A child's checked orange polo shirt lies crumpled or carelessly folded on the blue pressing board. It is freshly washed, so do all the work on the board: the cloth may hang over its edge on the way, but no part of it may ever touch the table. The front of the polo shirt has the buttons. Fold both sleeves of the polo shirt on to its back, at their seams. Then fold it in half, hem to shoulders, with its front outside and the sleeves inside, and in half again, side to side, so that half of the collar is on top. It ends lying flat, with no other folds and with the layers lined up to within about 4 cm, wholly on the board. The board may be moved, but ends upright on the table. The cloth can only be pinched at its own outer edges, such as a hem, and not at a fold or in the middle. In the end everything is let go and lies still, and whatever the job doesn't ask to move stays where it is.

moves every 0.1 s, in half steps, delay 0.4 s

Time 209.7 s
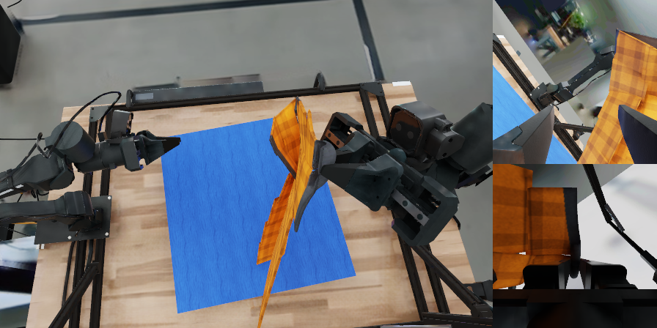C568 R515579284413453489536452420012 L462653326598500522512418444043

L564432439521510469500
L555452464512506481500
L541470489504502491500
L531484499
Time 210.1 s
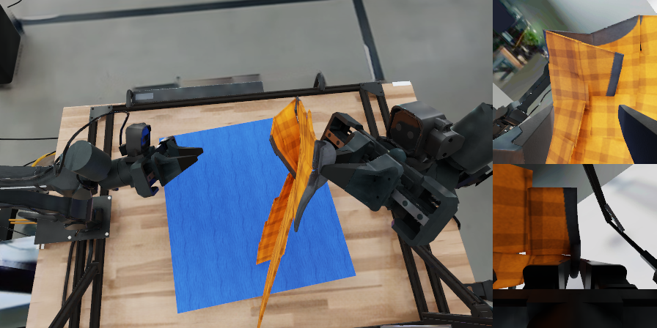C568 R515579284413453489536452420012 L475640312596474512490428431043

L524486498
L520488497
L514494498
L510496500
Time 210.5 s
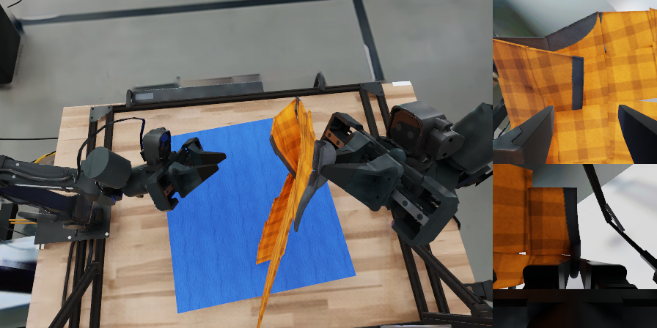C568 R515579284413453489536452420012 L486631306593463506479436426043

L509496502
L510494500
L510496500
L509496502
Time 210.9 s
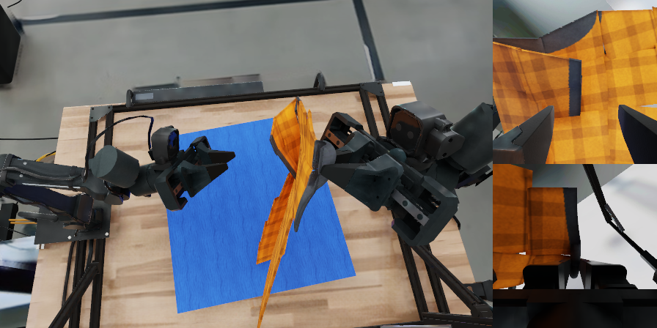C568 R515579284413453489536452420012 L490630306592462506479436427043

L510498503
L507496500
hold
hold
